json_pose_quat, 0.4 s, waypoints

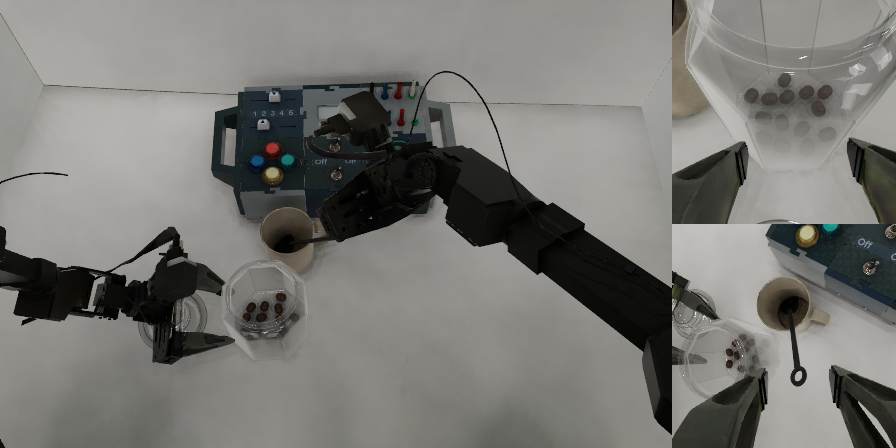R 353 -17 227, 25 44 -86, 59 -77 -22, 41. L 274 153 57, 7 -80 -60, -99 -10 2, 65. Camera -4 -13 869, 47 1 -88, 3 -100 0
{"right": {"position": [0.353, -0.017, 0.227], "rotation": [0.180, -0.922, -0.284, -0.191], "gripper": 0.041}, "left": {"position": [0.274, 0.153, 0.057], "rotation": [0.305, 0.666, -0.597, 0.327], "gripper": 0.065}}

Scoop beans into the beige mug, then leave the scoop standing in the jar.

{"right": {"position": [0.340, -0.033, 0.211], "rotation": [0.201, -0.930, -0.216, -0.220], "gripper": 0.042}, "left": {"position": [0.270, 0.148, 0.056], "rotation": [0.313, 0.665, -0.594, 0.326], "gripper": 0.066}}
